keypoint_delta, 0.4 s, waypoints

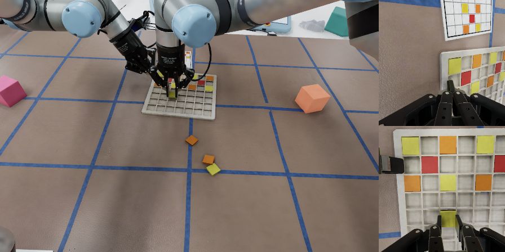R -37 474 564, 1 100 0, 99 -1 -10, 25. L -105 479 659, 54 84 -5, 83 -55 -9, 0. Camera 500, 3 75 67, 100 -3 0

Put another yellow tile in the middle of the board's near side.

R500504500525500497476500502 L500502499502498499495503500
